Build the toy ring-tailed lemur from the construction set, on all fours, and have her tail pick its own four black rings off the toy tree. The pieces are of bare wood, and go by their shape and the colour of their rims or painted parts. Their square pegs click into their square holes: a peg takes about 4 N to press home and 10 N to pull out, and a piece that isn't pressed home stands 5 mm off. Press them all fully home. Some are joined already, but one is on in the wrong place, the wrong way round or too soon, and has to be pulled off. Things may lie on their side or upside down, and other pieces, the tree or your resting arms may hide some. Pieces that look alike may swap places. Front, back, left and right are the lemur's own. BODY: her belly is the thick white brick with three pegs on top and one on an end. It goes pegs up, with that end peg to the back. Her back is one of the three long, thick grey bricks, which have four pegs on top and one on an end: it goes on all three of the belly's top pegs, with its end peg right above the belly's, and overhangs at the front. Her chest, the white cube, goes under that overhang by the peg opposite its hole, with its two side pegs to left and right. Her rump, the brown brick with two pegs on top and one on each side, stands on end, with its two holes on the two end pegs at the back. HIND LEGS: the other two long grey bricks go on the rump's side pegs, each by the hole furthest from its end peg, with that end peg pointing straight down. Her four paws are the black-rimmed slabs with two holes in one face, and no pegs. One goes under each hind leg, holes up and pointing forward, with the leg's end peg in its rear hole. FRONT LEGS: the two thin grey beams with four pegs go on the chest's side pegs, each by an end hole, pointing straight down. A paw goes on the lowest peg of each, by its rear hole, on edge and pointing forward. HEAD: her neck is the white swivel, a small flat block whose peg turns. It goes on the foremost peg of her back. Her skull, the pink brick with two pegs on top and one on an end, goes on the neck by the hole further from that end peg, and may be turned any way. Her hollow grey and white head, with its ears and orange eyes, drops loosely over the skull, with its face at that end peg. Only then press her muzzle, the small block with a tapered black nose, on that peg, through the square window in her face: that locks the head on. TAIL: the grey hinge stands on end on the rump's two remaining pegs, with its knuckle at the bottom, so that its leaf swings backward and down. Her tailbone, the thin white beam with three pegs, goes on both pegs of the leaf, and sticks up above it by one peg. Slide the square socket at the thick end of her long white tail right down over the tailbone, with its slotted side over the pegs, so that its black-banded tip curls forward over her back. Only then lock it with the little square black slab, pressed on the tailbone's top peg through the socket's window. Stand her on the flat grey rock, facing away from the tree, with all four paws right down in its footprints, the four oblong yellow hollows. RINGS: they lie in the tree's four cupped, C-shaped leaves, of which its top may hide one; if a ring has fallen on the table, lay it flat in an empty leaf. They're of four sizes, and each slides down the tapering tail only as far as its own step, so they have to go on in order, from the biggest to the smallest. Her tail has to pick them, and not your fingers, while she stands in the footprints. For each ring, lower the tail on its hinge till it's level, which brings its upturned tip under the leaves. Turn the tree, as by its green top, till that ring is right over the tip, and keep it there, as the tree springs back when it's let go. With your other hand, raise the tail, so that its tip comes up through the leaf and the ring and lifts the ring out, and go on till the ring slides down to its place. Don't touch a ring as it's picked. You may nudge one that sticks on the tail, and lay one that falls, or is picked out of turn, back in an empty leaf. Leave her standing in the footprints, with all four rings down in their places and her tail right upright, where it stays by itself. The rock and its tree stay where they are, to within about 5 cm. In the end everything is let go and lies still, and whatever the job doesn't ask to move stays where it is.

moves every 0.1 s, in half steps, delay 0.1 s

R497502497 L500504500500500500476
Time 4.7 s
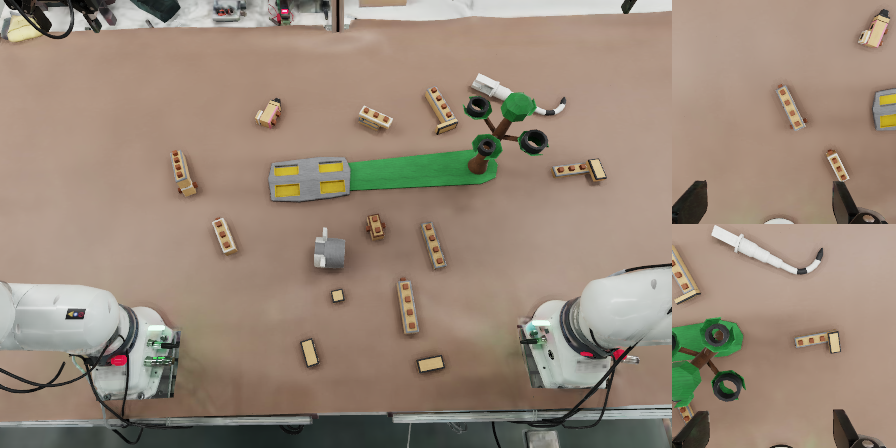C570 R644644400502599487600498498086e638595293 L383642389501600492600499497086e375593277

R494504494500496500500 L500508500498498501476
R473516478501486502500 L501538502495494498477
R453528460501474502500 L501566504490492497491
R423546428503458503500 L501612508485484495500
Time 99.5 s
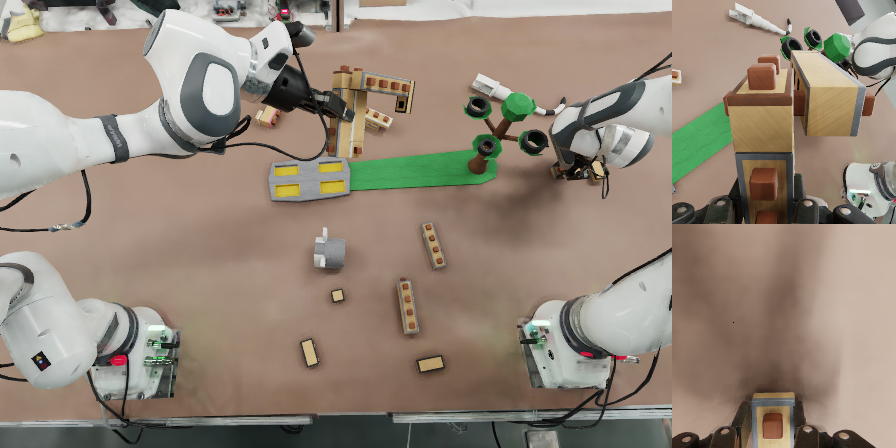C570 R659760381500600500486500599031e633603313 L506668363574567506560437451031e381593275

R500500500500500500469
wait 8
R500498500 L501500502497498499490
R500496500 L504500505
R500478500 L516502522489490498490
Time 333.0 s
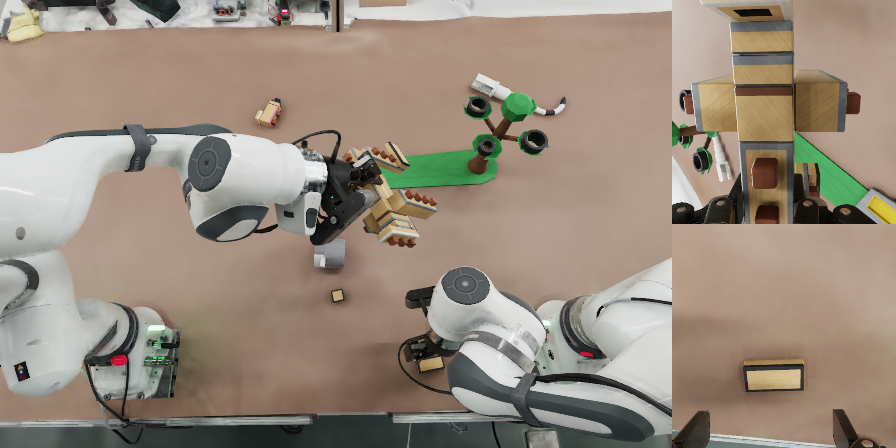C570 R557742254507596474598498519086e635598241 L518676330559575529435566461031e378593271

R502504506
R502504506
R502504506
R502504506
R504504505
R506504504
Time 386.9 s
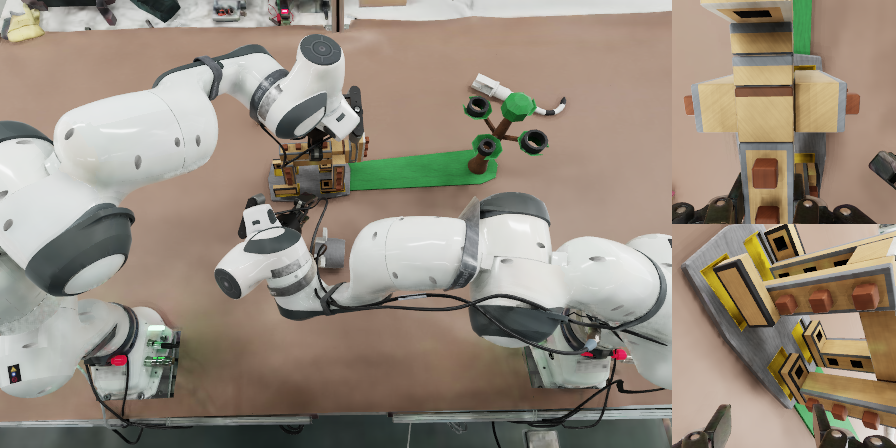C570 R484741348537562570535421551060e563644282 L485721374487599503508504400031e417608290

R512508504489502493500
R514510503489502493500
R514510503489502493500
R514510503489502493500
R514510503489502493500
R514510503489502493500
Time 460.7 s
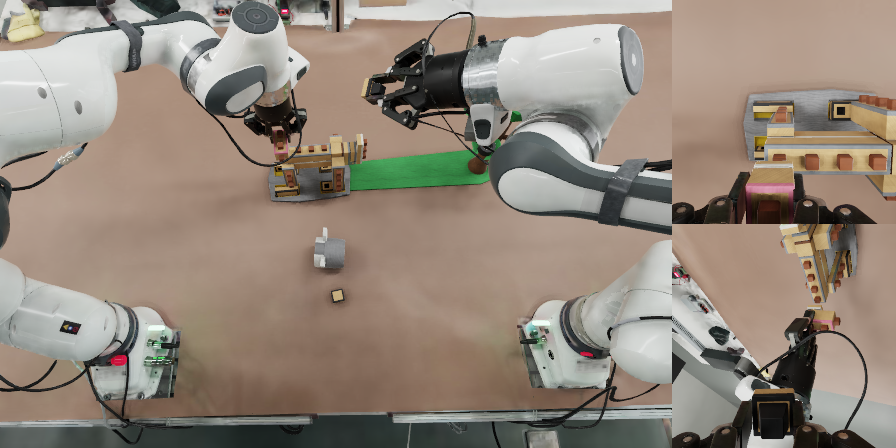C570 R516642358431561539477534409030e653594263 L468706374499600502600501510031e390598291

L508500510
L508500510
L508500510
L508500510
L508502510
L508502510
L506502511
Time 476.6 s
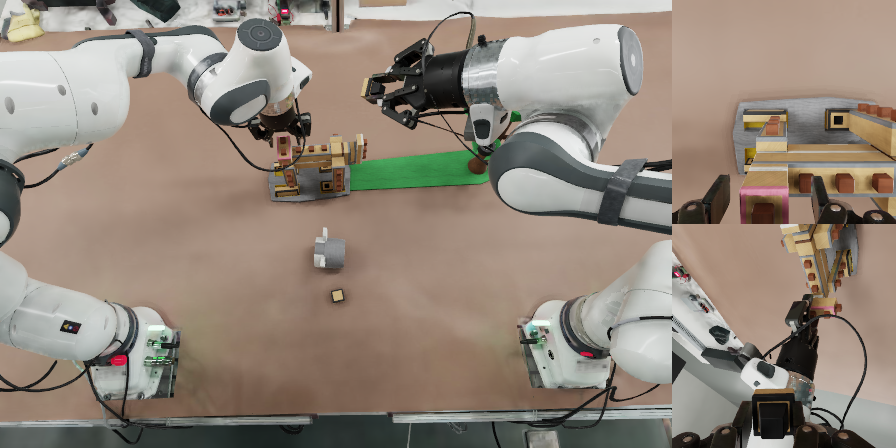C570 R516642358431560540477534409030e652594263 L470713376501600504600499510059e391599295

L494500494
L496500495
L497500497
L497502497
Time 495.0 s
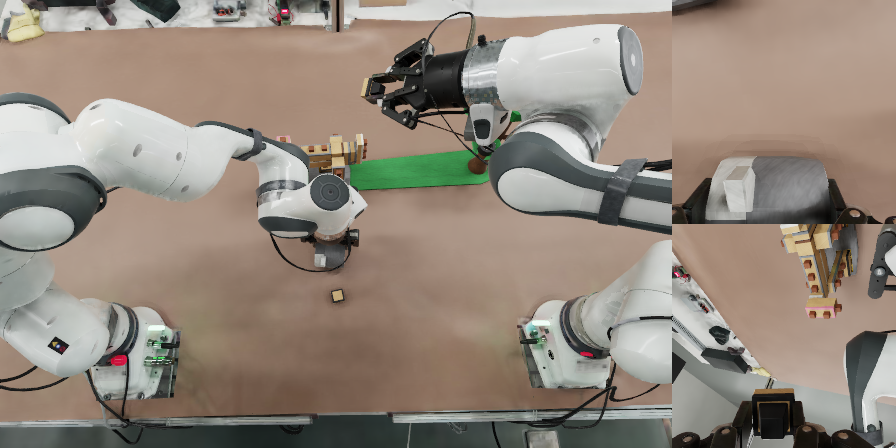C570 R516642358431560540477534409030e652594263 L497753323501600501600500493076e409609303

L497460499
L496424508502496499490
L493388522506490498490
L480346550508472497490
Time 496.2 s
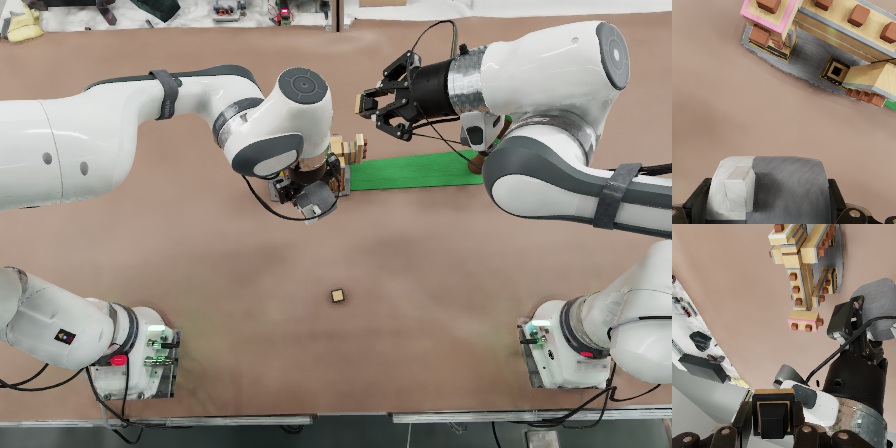C570 R512647351436569533492537407030e650593265 L485704340499600497582502557076e391596281

R435584449521456429490 L430376606508398499490
R451584465524458425490 L432394606508398499490
R463584475528460424490 L431408604508396499490
R477584489530462425490 L433430597509402501490
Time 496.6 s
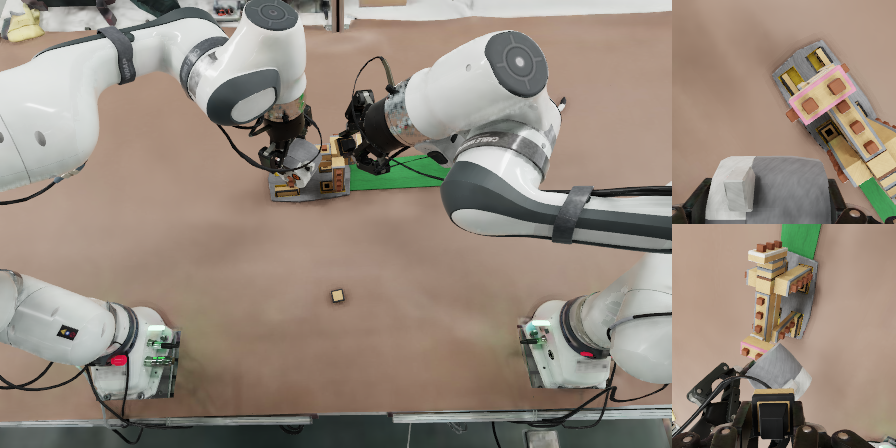C570 R504659340458587527528541413030e638592269 L476689354499600498545502590075e388595279

R487586498535462426490 L437448591509408501490
R491592510537462427490 L452482573506428500490
R494598517540462428490 L464510560506444500490
R490594525545464430490 L479532542506462498490
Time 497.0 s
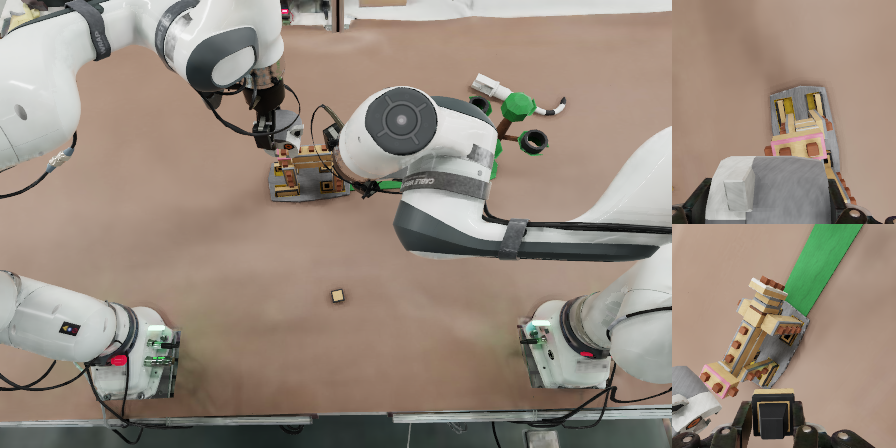C570 R503673337488592538560537429030e625593275 L467685365499600499505501600075e387595281

R487588528547464432490 L489542534506474498490
R477576532553466436490 L493532526508484499490
R467566533557466441490 L489516523508488499490
R453564534561466446490 L489498523510490498490
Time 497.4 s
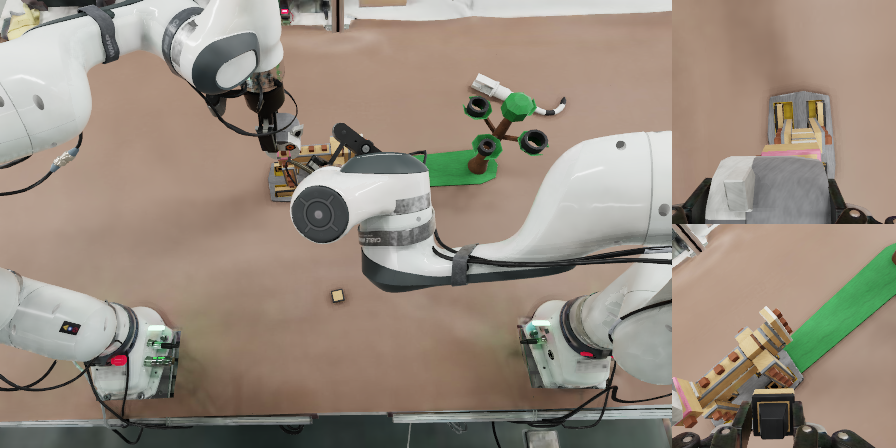C570 R504687340510580559584525452030e610598281 L467692367499600497496503600075e388596285

R443566529565466451490 L487488524511490500490
R425572521570466458490 L487484522513490500490
R412580511572466465490e365598515 L487484522511490500490
R396580495575466473490e363614503 L487484522511490500490
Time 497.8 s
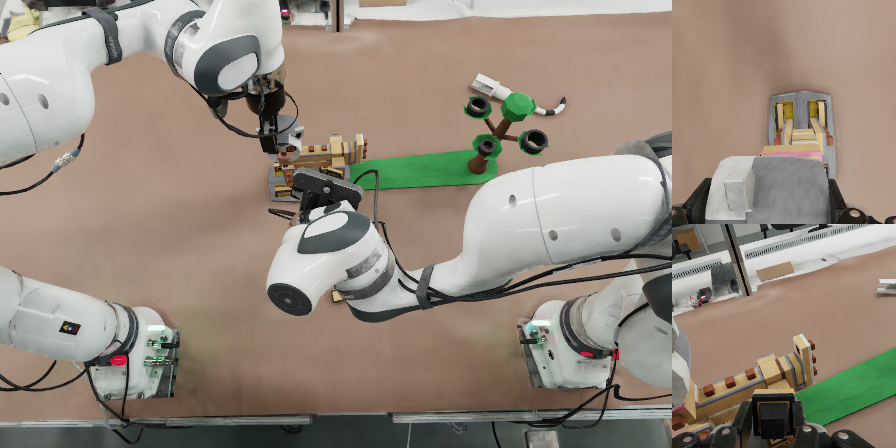C570 R497697344515551585596511476030e593607283 L467693367499600496495504600075e388596285

R385582482575464477490 L487484522511490500490
R384572474569466485490 L487484522511492500490
R388562473563468492490 L487484522511492500490
R410540488548476497490 L487484522511492500490
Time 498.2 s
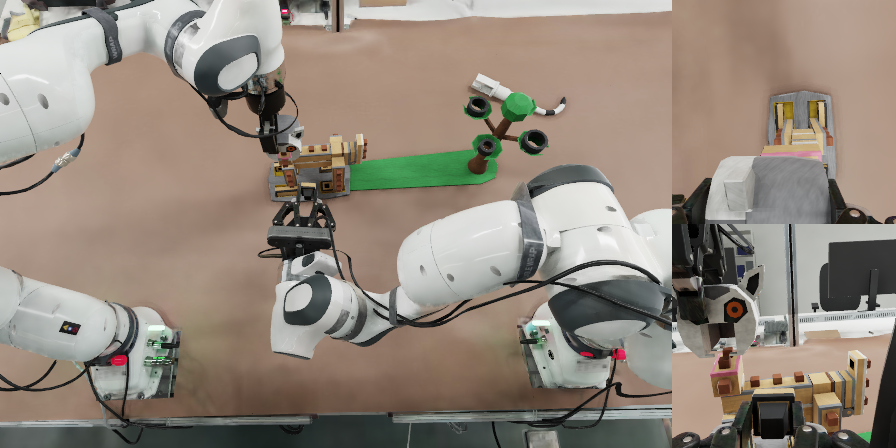C570 R483709341502514599600501498030e575623282 L467693367499600496495504600075e388596285

R430522502532482501490 L487484522511492500490
R455504512518488504490 L487484522511492500490
R472492517511492507490 L486484520511492500490
R484488510505494507490 L485486516509494501490
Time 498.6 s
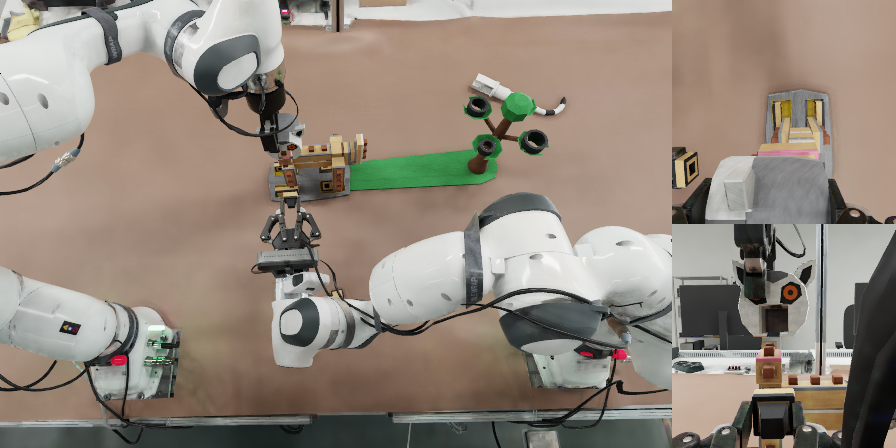C570 R474714341494498600600498506030e566635279 L467693368500600498493502600075e388596285

R489492504504494505490 L486488509507498502490
R491496499501494504490 L487490505507498502490
R491498499501494504490 L489492504507500502490
R493498498501494504490 L488492502505500502490
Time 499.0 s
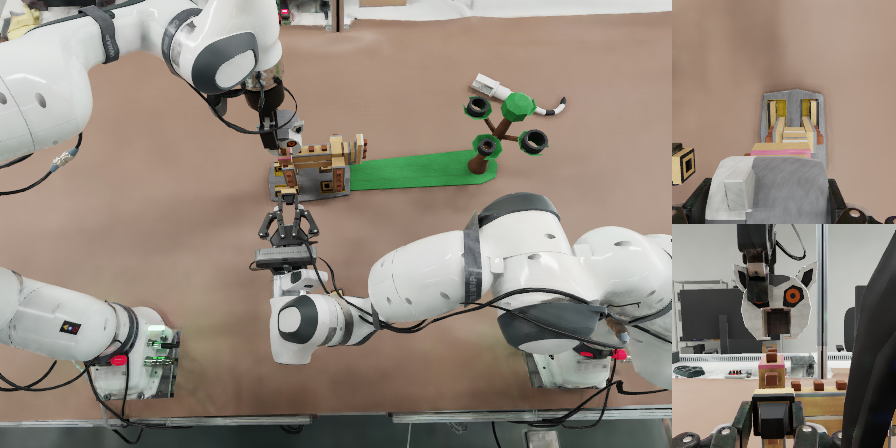C570 R473713342494497600600499506030e566636279 L467692369501600499492501600075e388596285

R493498498501494504490 L486492503505500502490
R493498498501494504490 L485492501505500502490
R493498498501494504490 L485492501505500502490
R493498498501494504490 L485492501505500502490
R494500500501496504490 L485492501505500502490
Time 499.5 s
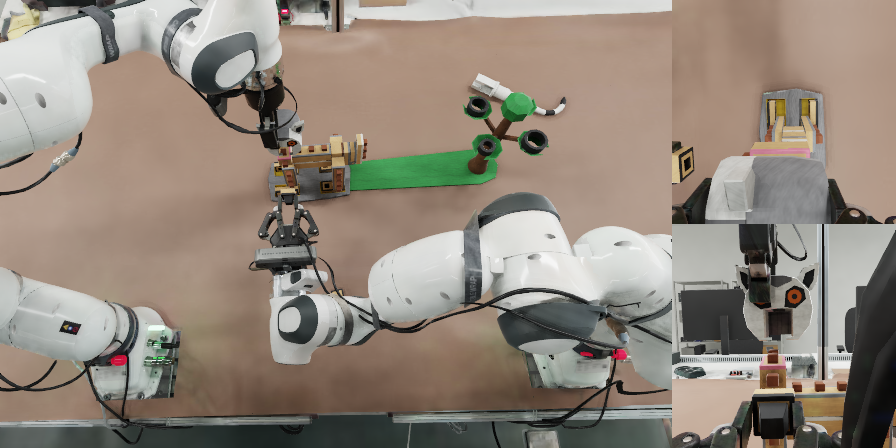C570 R472713342494496600600499506030e566636279 L467692370501600499492501600075e388596285

L485494501505500502490
R500504500 L487494500
R500506500 L489496500
R500506500 L492498501
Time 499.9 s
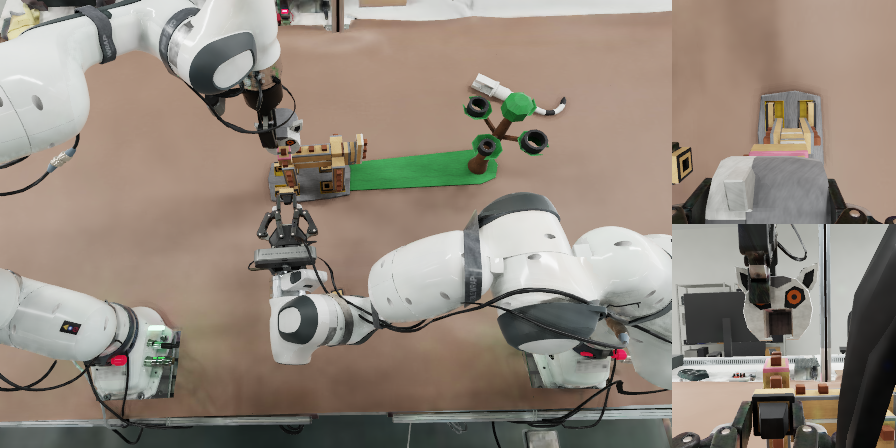C570 R472712342493496600600500507030e566636279 L466691370500600500492500600075e388596284

R500506500 L494500502
R500506500 L494502502
R500506500 L496502501
R500506500 L496502501
R502506499 L496502501
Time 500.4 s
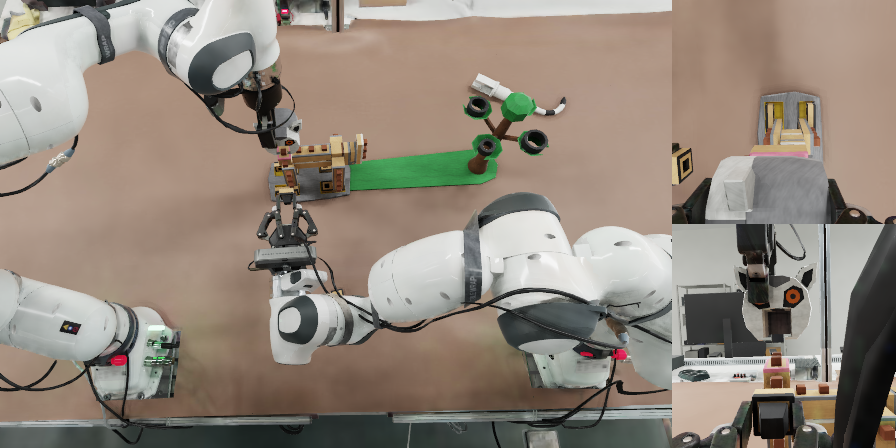C570 R472712341493496600600500507030e566636279 L466691370500600500491500600075e388595284

R502506499 L496500501
L496500501
hold
hold
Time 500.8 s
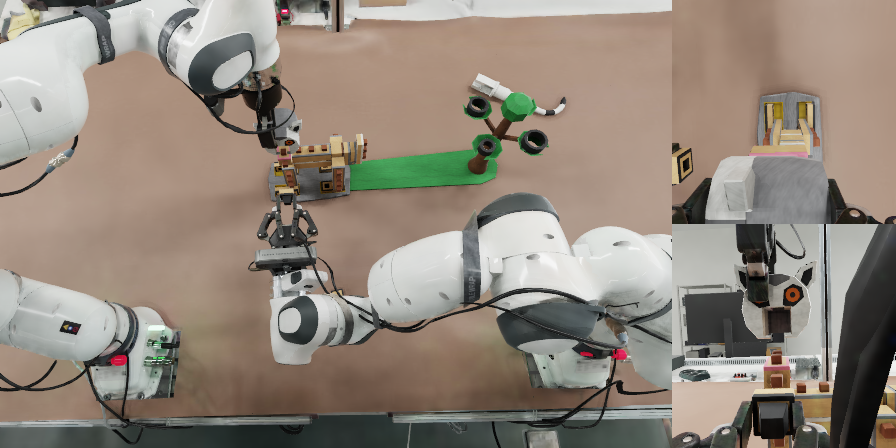C570 R472713341492495600600500508030e566636279 L466691370500600501492499600075e388595284

hold
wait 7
L500508500
L498514501500498500490
L498512501
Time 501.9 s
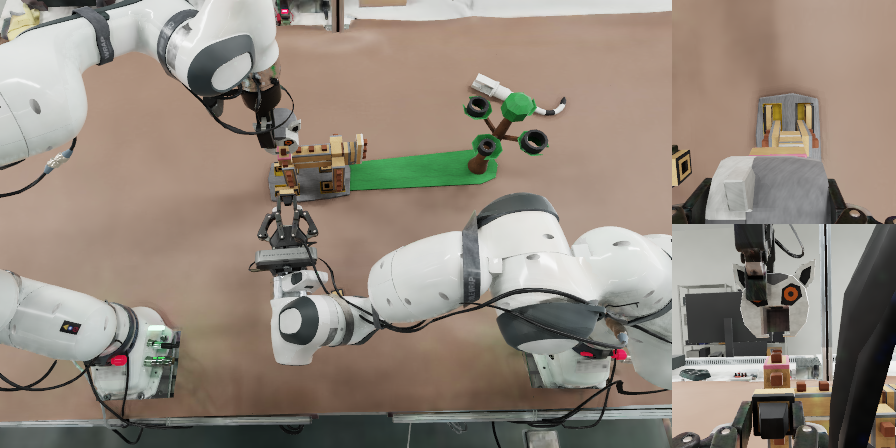C570 R472713341492496600600500508030e566636279 L465691370500600501491499600075e387595283

L498514501
L501516502500498500490
L501512502
L501516502
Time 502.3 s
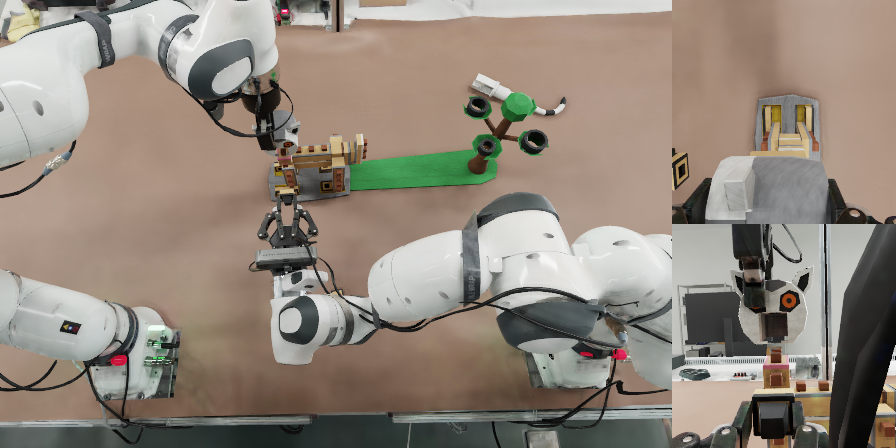C570 R472713341492496600600500508030e566636279 L465693370500600502490498600075e387595283

L501518502498498501490
L503514501
L503510503
L506508504
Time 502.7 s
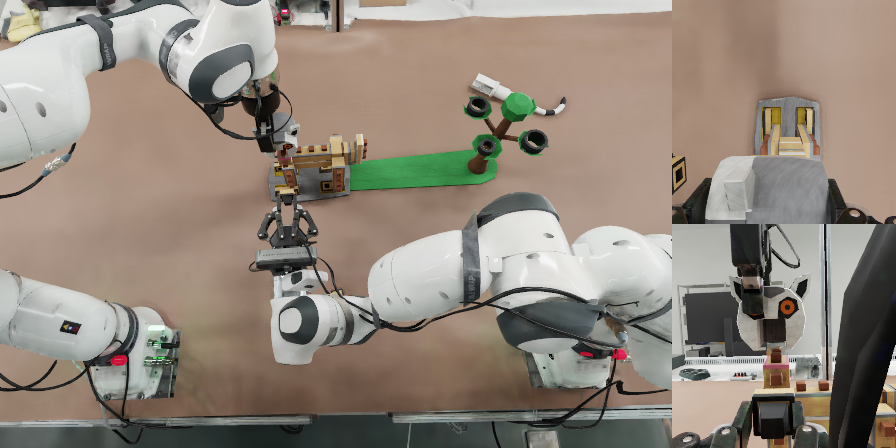C570 R472713341492496600600500508030e566636279 L464695369499600502489498599075e387595283

L506506504
L508506504
L508506504
L508506504
L508506504
L508506504
L508506504
L508506504
L508506504
L508504504
L505502502
L505498502
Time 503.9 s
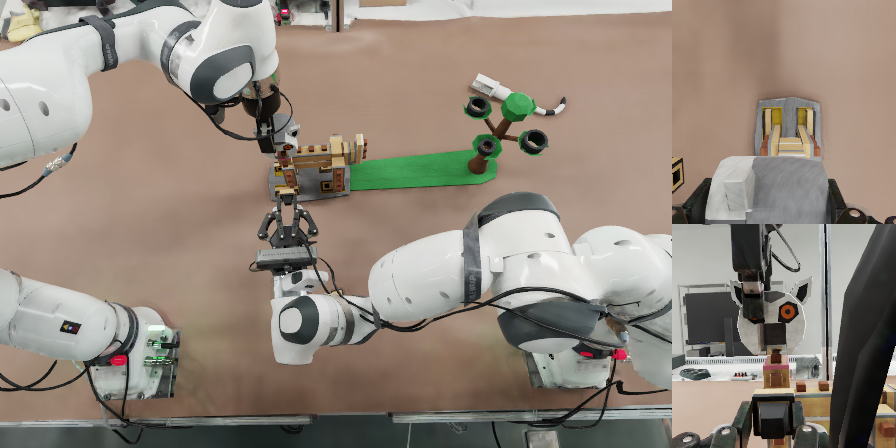C570 R472713341492496600600500508030e566636279 L464696370499600501489499599075e388595284

L505496502
L505494502
L505494502
L505494502
L505496502
L503498501
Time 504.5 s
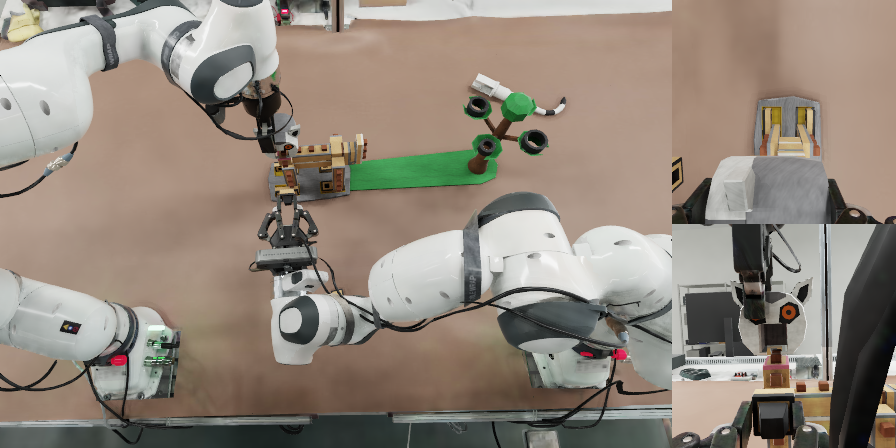C570 R472713341492496600600500508030e566636279 L464696370499600501489499599075e388596284

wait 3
L501506497
L501510497500498500490
L501510497
L501508497
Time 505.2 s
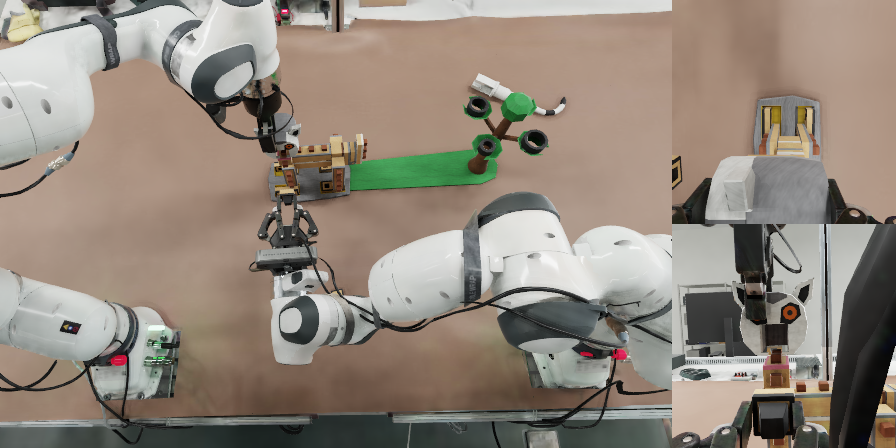C570 R472713341492496600600500508030e566636279 L465696370499600501489499599075e388596285

L502506499
L501504497
L501504497
hold
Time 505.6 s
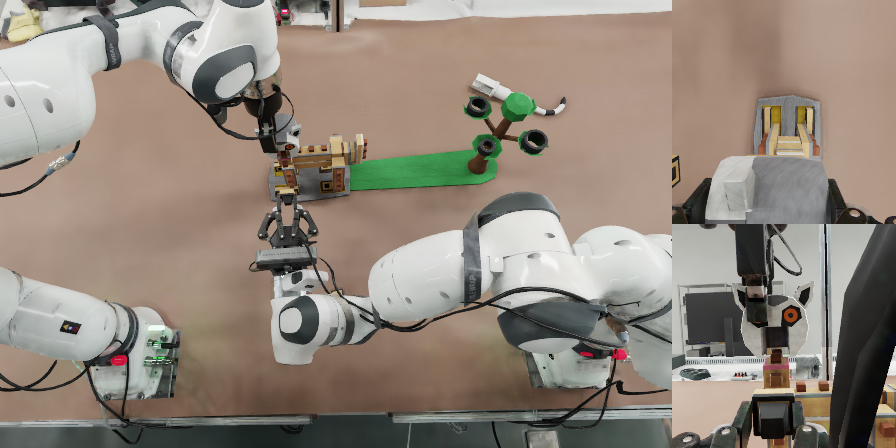C570 R472713341492496600600500508030e566636279 L465697370500600501488499599075e388596285

hold
L501502497
L501502496
L501502496
L501502496
L501502496
L499502496
L499502496
L499502496
L497502497
L497502497
L497502499
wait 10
L497504499
L499508496
L499508496
L499504498
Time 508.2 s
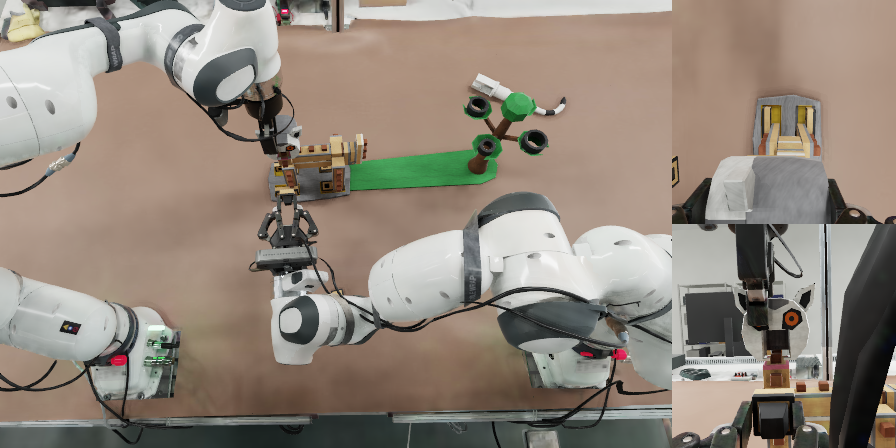C570 R472713341492496600600500508030e566636279 L465698370500600501488499599075e388596285

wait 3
L500502500
L498504501500504500490
L498504501
L500504500
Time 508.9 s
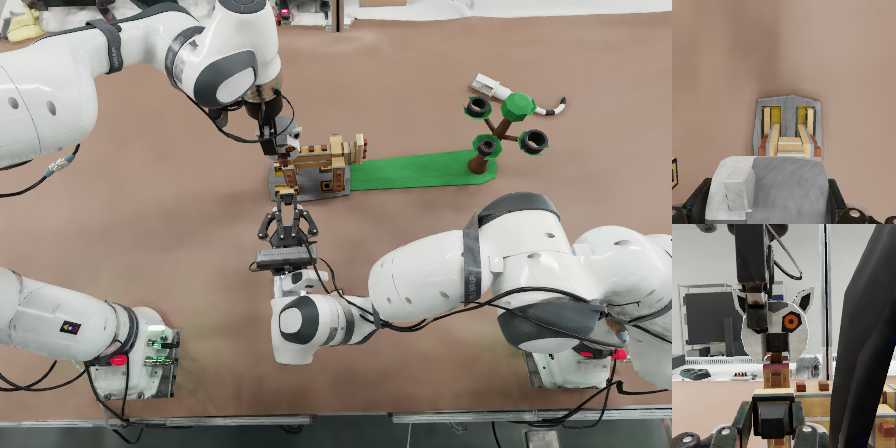C570 R472713341492496600600500508030e566636279 L465699370499600502488498599075e388596285

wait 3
L500504500
L500506500
L500506500
L500506500
L500506500
L501508502
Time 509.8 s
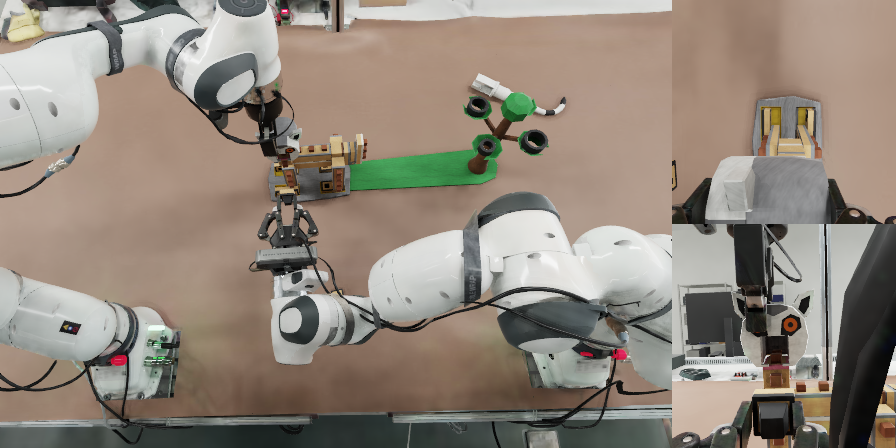C570 R472713341492496600600500508030e566636279 L465700370499600502489498599075e388596285

L501508502
L501508502
L501510502
L500510500
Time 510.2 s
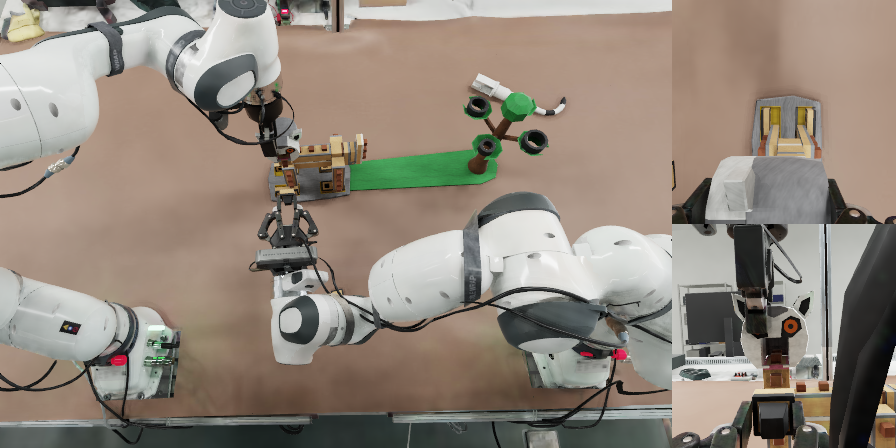C570 R472713341492496600600500508030e566636279 L465700370500600502489498599075e388596285

L500510500
L500508500
L501506502
L501506502
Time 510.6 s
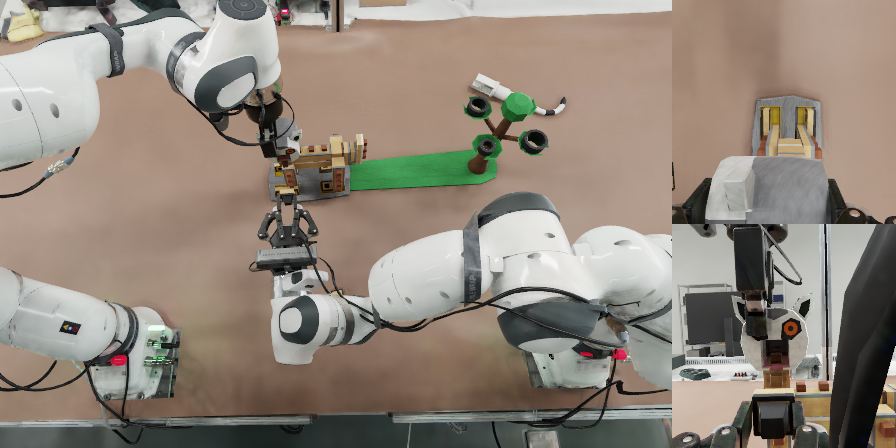C570 R472713341492496600600500508030e566636279 L465701370500600502489498599075e388596285

L501506502
L501506502
L501506502
L501504502
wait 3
